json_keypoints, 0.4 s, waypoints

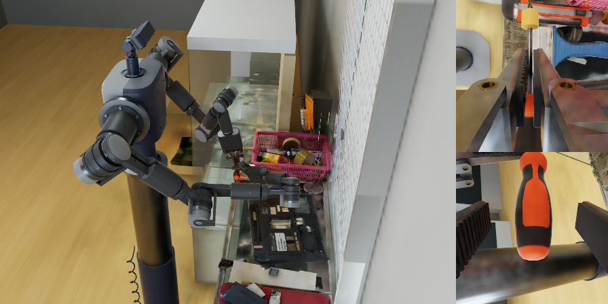R 379 28 149, -62 64 -45, 47 -15 -87, 64. L 371 111 141, 19 22 -96, 98 6 21, 4. Camera 493 -1498 1308, -8 82 -56, 99 10 0
{"right": {"points": [453.0, -49.3, 202.6, 358.7, 34.2, 185.1, 398.4, 21.4, 112.1]}, "left": {"points": [347.5, 85.2, 255.7, 382.7, 112.2, 143.6, 358.9, 110.7, 138.4]}}

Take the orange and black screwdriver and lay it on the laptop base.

{"right": {"points": [452.4, -48.7, 203.6, 372.6, 29.6, 158.8, 382.1, 26.8, 141.4]}, "left": {"points": [348.2, 85.8, 255.0, 381.0, 113.2, 142.4, 361.5, 111.9, 138.2]}}
